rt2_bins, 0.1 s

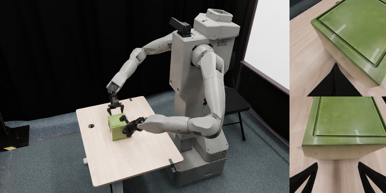R 571 -56 86, 3 74 -67, 100 -4 1, 79. L 574 136 85, 45 -54 -71, -77 -64 0, 0. Camera 885 1440 1298, -28 -78 -56, -94 34 0

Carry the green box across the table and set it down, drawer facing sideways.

0 127 132 127 128 128 128 28 128 126 126 128 128 128 255
